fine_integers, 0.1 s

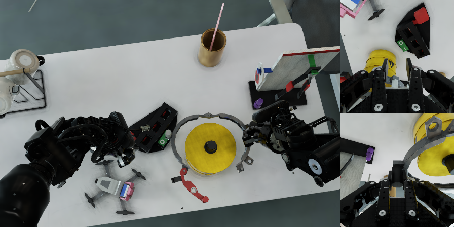R 399 -252 192, 44 15 -89, -31 95 1, 23. L 397 93 198, 6 -41 -91, 98 21 -3, 35. Camera 184 16 1219, 27 -4 -96, -14 -99 0
39892,-25165,19208,-4093,26329,1176,2293,39694,9322,19760,17523,21839,-4113,3498

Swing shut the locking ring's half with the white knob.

40089,-25167,18615,-4105,26283,1160,0,40421,9057,19789,18598,20787,-4184,3600
